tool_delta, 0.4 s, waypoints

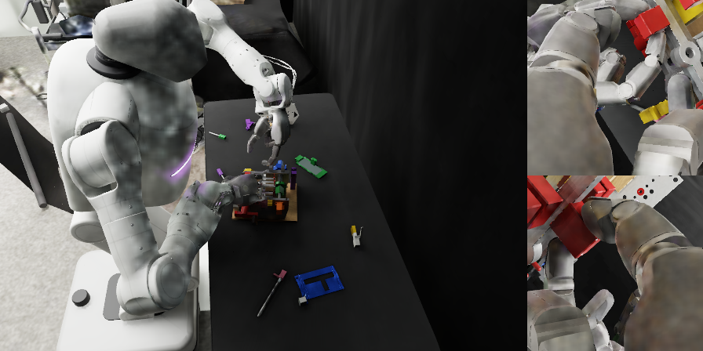R -53 925 847, 3 70 71, -100 -4 8, 16, tips -43 -82 195, -42 -106 196, -24 -78 97, -5 -82 91, 16 -87 80. L -19 867 907, -63 72 -28, 77 55 -33, 47, tips -50 67 199, -48 123 199, -25 77 99, -5 79 94, 14 83 85. Camera 1058, 0 73 69, 100 0 0

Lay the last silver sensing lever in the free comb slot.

R502503502499499502484t500500500i500500500 L500500500500500500503t500501500i500500500
